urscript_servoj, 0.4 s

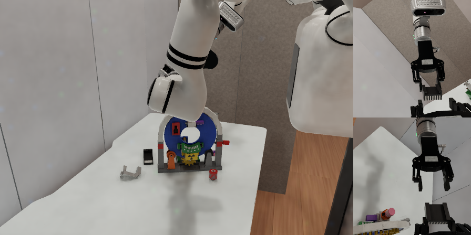R joints 73 42 17 106 -16 15 242, 388 -28 342, 34 72 -61, 77 17 62, 40. L joints -62 -59 18 -85 -64 -68 -159, 373 54 342, 32 -94 -12, -77 -18 -62, 52. Camera 117 763 515, 32 -88 -37, -94 -34 0
servoj([1.2763, 0.7300, 0.2993, 1.8479, -0.2846, 0.2658, 4.2191]) # right
rq_move(92) # right
servoj([-1.0815, -1.0301, 0.3129, -1.4770, -1.1187, -1.1921, -2.7779]) # left
rq_move(40) # left

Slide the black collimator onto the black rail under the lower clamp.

rq_move(255) # right
servoj([-1.0917, -1.0463, 0.3039, -1.4823, -1.1322, -1.1734, -2.7689]) # left
rq_move(37) # left
